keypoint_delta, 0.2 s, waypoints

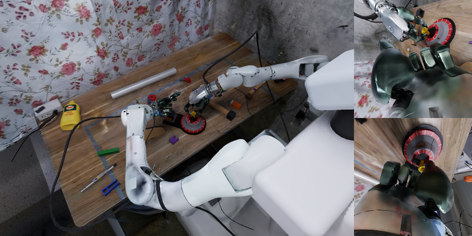R 85 914 687, -18 87 -46, 94 0 -35, 22, tips 43 -140 242, 43 -173 242, 37 -138 147, 59 -137 142, 72 -143 123. L 4 814 713, 93 3 37, -18 91 38, 87, tips -44 125 233, -43 227 229, -9 153 138, 12 156 132, 27 165 118. Camera 1002, 0 81 59, 100 0 0

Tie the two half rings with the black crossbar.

R500505498520500492480500507t500500500 L500500500499504502501496498t500500500i500500500r500500500
